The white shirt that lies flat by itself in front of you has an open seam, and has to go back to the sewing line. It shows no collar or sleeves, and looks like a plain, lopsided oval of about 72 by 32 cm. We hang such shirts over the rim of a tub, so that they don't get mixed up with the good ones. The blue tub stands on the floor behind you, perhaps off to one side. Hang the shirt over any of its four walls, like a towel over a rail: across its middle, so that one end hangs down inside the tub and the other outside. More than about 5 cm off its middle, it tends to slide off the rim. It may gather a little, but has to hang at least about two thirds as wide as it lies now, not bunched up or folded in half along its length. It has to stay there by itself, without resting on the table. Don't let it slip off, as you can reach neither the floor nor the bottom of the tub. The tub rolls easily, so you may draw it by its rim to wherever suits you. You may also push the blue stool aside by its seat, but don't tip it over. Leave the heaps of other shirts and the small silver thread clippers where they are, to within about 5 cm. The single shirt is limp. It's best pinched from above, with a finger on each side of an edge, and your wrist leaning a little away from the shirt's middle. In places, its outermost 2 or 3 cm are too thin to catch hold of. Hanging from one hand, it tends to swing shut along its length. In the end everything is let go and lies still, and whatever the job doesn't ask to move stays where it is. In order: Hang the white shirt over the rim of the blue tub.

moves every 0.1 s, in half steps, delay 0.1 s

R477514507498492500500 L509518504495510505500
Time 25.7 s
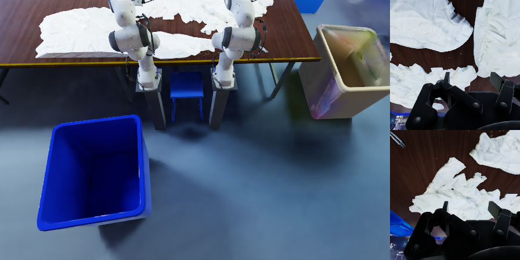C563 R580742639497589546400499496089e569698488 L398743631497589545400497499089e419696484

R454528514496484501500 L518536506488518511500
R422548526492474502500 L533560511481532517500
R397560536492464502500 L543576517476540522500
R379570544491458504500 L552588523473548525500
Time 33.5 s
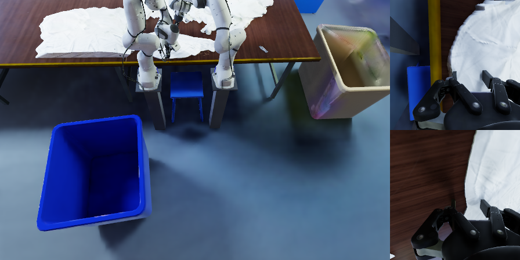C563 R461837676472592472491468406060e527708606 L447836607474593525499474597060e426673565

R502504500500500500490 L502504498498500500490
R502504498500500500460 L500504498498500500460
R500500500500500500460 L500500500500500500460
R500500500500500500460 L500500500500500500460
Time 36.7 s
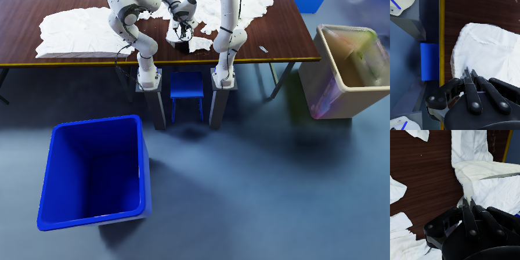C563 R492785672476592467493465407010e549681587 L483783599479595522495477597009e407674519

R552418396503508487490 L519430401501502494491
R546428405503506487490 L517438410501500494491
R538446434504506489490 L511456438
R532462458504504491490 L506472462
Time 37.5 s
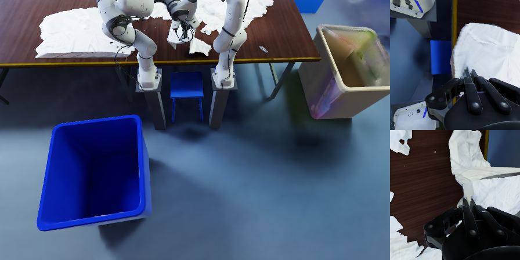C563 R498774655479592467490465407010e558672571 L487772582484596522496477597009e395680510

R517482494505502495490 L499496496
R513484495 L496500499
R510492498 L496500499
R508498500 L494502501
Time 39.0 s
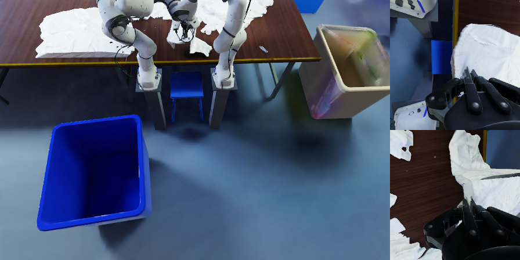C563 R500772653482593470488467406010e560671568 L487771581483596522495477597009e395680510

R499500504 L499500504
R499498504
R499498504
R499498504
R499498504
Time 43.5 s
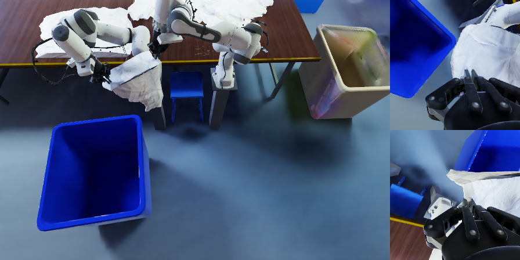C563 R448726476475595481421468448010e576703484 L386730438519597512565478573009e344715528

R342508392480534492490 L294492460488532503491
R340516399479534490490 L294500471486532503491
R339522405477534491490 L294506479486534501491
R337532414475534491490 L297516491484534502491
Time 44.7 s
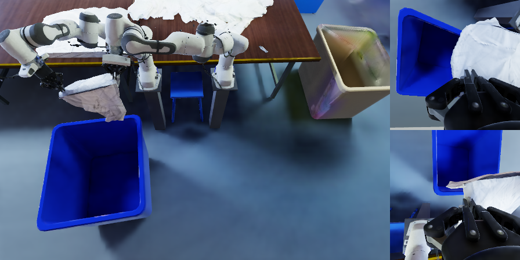C563 R388743453474592472406469486010e517714498 L317748437527596488586482548009e336731544

R433540474479516499490 L416516517484514510491e503498551
R450526477481514498490 L435504511488512511491e505486542
R465514479484512500490 L450492507492510510491
R479504478485510499490 L464480504494508510491
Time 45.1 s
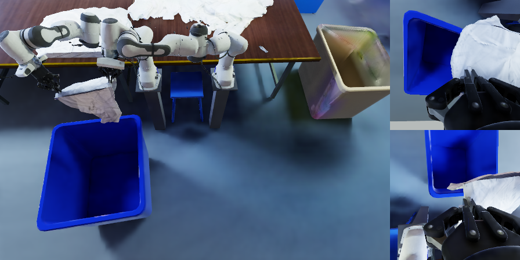C563 R381749452473592470405469490010e509719503 L309754439527595483588483545009e336734549

R485498477485510499490 L469476501494506510491
R486498476485510499490 L472476502494506510491
R485500481485508499490 L470476505496506509491
R487502487487506499490 L471478509498506509491
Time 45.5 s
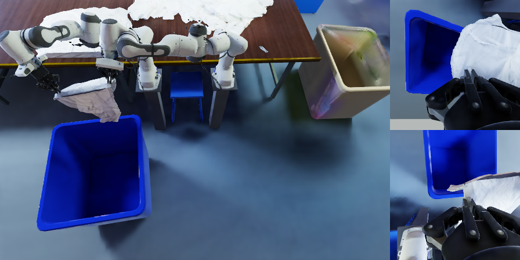C563 R380749451473591469405469492010e508720504 L308753439526595481588485545009e336734550

R490504492491504498490 L477482509500504508491
R497502495 L483488508501502506491
R501500496 L490496502
R505500497 L495502497
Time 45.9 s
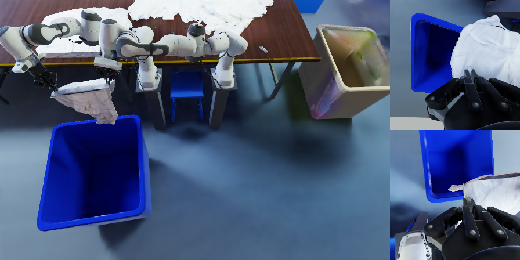C563 R378749450472589465405469496010e506721506 L305751440523595479590488543009e336732552

R505500497 L497504497
R506500499 L495504497
R506500499 L495502497
R506500499 L496502499
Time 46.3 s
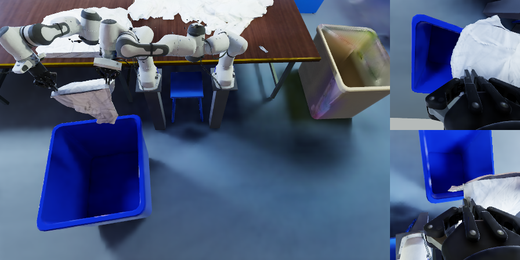C563 R378749450472589465405469496010e506721506 L305751440522595480590488543009e337731552

R506500499 L496500499
R506500499 L496500499
R506500499 L496500499
R506500499 L496500499
R506500499 L496500499
R502528502 L492528500
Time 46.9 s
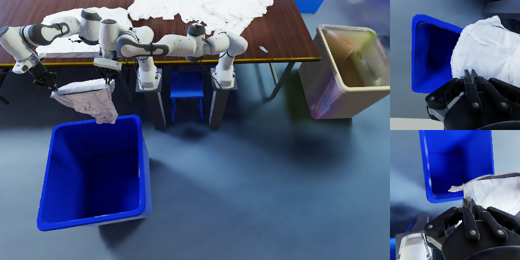C563 R378749450472589465405469496010e506721506 L305751440522595480590488543009e337731552

R498554502 L488554501498500500491
R491592506498498498490 L482594502496498499491
R488622509 L478622503492498502491e497548550
R485644514494496499490 L477642507490498502491e500552564
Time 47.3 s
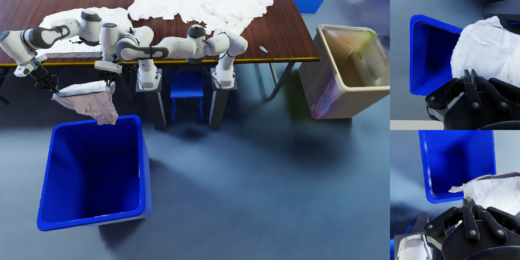C563 R377756449472590465405469496010e507723504 L304758440524595481589486544009e336734553

R484652520494496499490 L477650515491500504491
R489654523493496497490 L482648520489500505491
R491650523494496499490 L486646520489500505491e509546568
R499648523492496500490 L491646516487500505491e511538565
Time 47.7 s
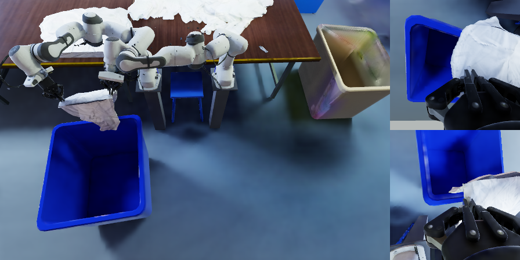C563 R373779451473589463405470497010e507731500 L300781441526594479588486545009e336741559

R503648522492496500490 L496644517489500507491
R507648523494496499490 L501640520489500507491
R507648523494496501490 L501638520489500507491e513528548
R506644525494496501490 L500636518489500507491e512524544
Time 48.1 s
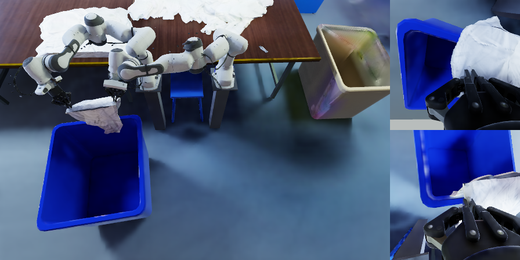C563 R372802454475588459404471498010e506739498 L299805445526593475588487545009e337747567

R504644528494496501490 L499636523489500507491
R503634530494496501490 L497620525491498506491
R503624530496494501490 L495608522491498506491e507508523
R506628536500492500489 L497598521491498506491e505498515
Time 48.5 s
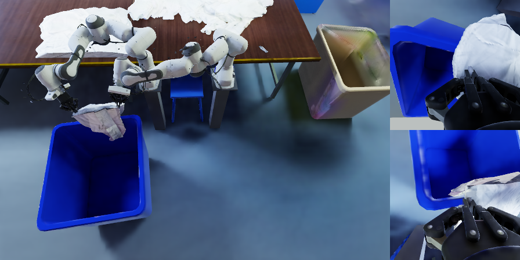C563 R371821457474585455404471501011e505746498 L299826448527592471589488545010e339751571

R505626530500492502489 L495592522494498508491
R501598522500494502490 L496568517495500507491
R498576517500494502490 L494548510495500507490e500478498
R497560513498494502490e481520527 L493536504497500507491e496470493
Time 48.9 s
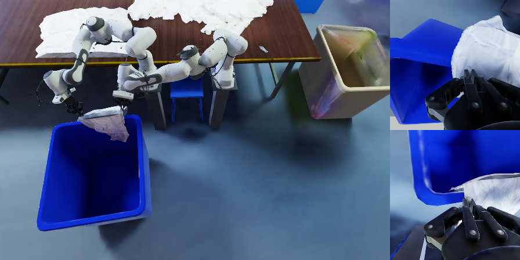C563 R372838461475586455404472500010e504753500 L299842453527591469588489546010e339754573

R496554511498494502490e479516527 L494530501497500507491
R498548511500492502490 L496524499
R498540511502492502490 L497522495
R500528508504492501490 L498512490e491470479
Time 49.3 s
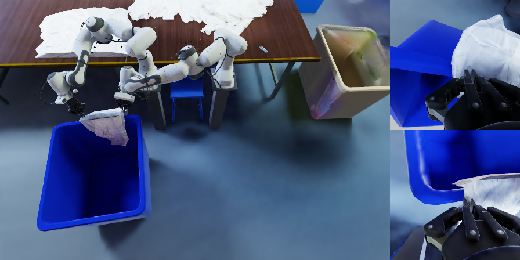C563 R372846462474584453404472502010e502757502 L298849455526591468589491545010e339753573

R502520508505492503490 L499506488e491470479
R502516508507492503490 L499498488
R501512506507492503490 L499494488
R501512506507492503490 L499494488
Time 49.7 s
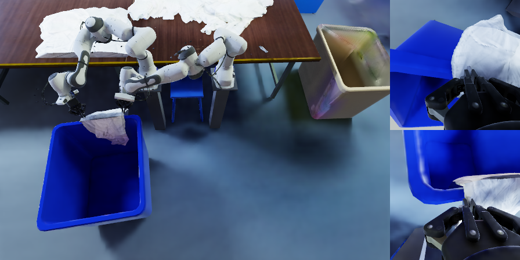C563 R371847463474584452404472502010e501757503 L298851455525591467589492545010e339752573

R502512508507492503490 L499496488
R502512508506492501490 L500498490
R502512508506492501490 L502498489
R504512507506492501490 L502498489
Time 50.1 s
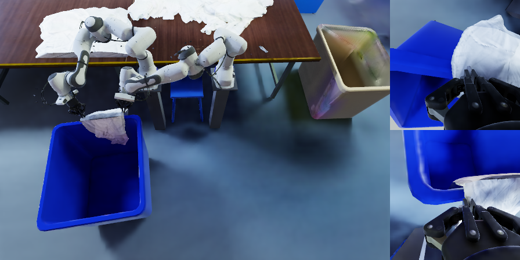C563 R371847463474584453404471502010e501758503 L298850455525591468589492545010e339751572

R504512507506492501490 L502498489
R504512507506492501490 L502498489
R504512507504492501490 L502498489
R504512507504492501490 L502498489
R504510507506492501540 L502494489500498502540
R506508507506492501540 L502492489500498502540
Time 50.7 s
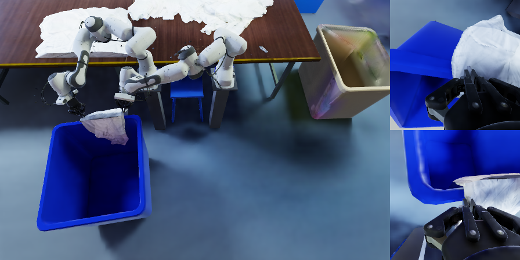C563 R371847463474584453404471502010e501758504 L298850455525591468589492545010e339751572

R506504507509492502540 L502488489500498502540
R501498514509498502540 L519482483500500498540e497468486
R502478516513500501540 L532462478499500494540e498460490
R504456516517502502540 L538444479498500492540
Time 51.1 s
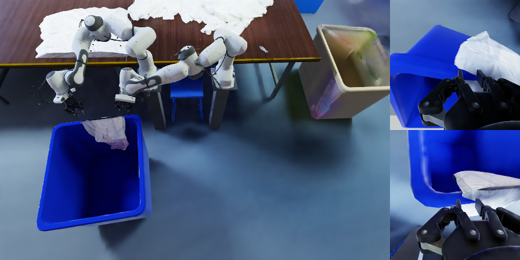C563 R373847460476585453404471497044e502757503 L292849458521592468589495546042e339748572

R508424519524502505540e528434459 L538410485500500492540
R514400524530506504530e541418448 L539382489500498492532
R519386531531508503521 L542366497500498490523
R522384536531510503511 L546364504500496490513
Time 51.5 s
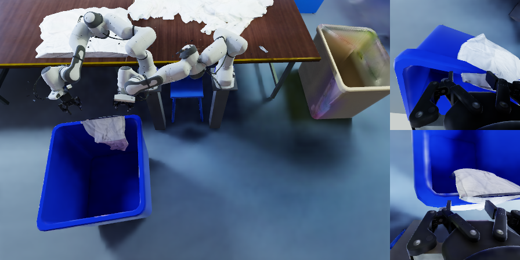C563 R373837458475588460405469491082e504752499 L288838458520592467589497545080e340741573

R524408542527510502500 L552390505502496489500
R523430546523510501500 L556414502501496487500
R517462547516510500500 L562450494501498487500
R511486547510510498500 L565476487499498486500
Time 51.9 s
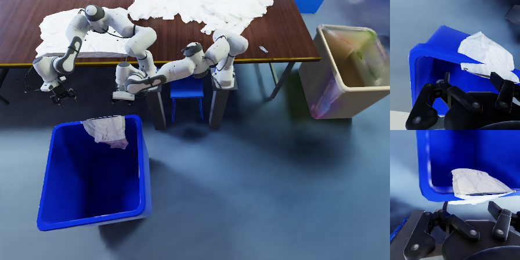C563 R375822457472591471406467488089e509743493 L285821461519593468589497545089e342733575

R506498544508510498500 L566490483499498486500
R503500542506508499500 L565494481499498486500
R503498538506508499500 L563494480499498486500
R502496534506508499500 L563494480499498486500
